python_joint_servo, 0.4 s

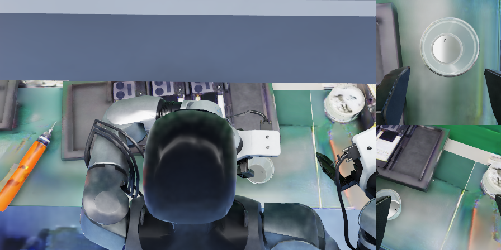R joints 11 -38 -67 -51 16 73 85, 171 -264 218, 71 37 -60, 45 -89 -2, 82. L joints -87 15 -68 -6 -88 71 18, 174 -111 101, -1 -47 -88, -100 0 1, 59. Camera -97 8 1044, 34 1 -94, 4 -100 0
right.servo_j([0.186, -0.655, -1.168, -0.890, 0.280, 1.270, 1.475])
right.gripper.move(0.082)
left.servo_j([-1.515, 0.255, -1.195, -0.104, -1.542, 1.241, 0.308])
left.gripper.move(0.059)

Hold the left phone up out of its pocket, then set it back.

left.servo_j([-1.525, 0.252, -1.185, -0.107, -1.567, 1.252, 0.327])
left.gripper.move(0.082)
